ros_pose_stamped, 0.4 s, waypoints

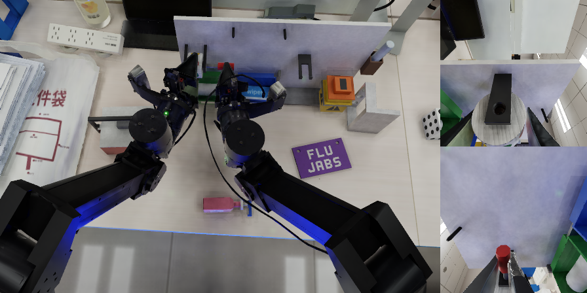R 519 15 162, 98 18 0, 0 -1 -100, 14. L 524 77 162, 95 -31 0, 0 -1 100, 51. Camera 162 13 759, 31 1 -95, 5 -100 1
right_pose: {position: {x: 0.5185, y: 0.0148, z: 0.1624}, orientation: {x: -0.546, y: 0.451, z: -0.453, w: 0.542}}
right_gripper: {position: 0.0137}
left_pose: {position: {x: 0.5241, y: 0.0769, z: 0.1620}, orientation: {x: 0.575, y: 0.414, z: 0.415, w: 0.571}}
left_gripper: {position: 0.0510}

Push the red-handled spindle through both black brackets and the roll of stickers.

right_pose: {position: {x: 0.5186, y: 0.0285, z: 0.1630}, orientation: {x: -0.549, y: 0.445, z: -0.447, w: 0.548}}
right_gripper: {position: 0.0000}
left_pose: {position: {x: 0.5241, y: 0.0769, z: 0.1620}, orientation: {x: 0.575, y: 0.413, z: 0.411, w: 0.575}}
left_gripper: {position: 0.0634}
